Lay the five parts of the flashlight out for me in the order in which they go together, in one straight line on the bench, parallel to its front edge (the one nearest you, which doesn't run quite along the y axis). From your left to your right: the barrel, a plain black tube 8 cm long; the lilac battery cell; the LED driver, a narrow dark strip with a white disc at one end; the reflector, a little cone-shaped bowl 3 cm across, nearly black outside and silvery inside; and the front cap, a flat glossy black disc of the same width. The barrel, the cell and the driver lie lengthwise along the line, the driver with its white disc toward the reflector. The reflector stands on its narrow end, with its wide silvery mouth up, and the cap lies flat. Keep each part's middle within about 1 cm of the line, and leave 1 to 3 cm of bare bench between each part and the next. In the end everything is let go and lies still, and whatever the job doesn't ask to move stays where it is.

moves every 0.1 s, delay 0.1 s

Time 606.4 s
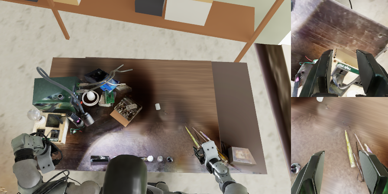C566 R563750307472562573594502535043e573681252 L408754295502600495407500464030e415689266

L498501496
L497501496
L498500497
L499500498
hold
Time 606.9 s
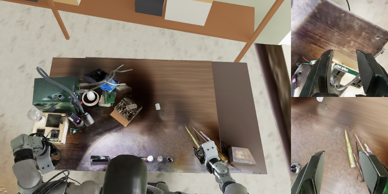C566 R563750307472562573594502535043e573681252 L408754294501600494408499462030e415689266

hold
hold
hold
hold
hold
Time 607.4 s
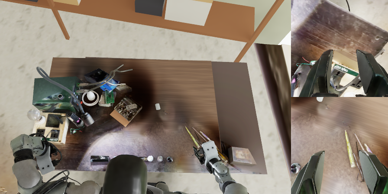C566 R563750307472562573594502535043e573681252 L408754293502600494408499462030e415689266

hold
hold
hold
hold
hold
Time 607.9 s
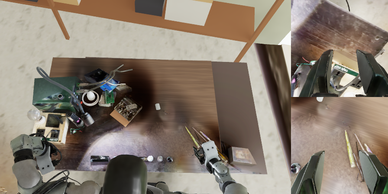C566 R563750307472562573594502535043e573681252 L408754293502600494408499462030e415689266

hold
hold
hold
hold
hold
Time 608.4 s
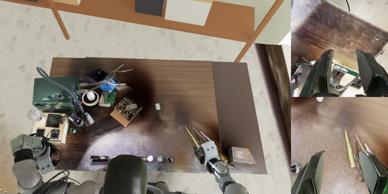C566 R563750307472562573594502535043e573681252 L408754293502600494408499462030e415689266

done
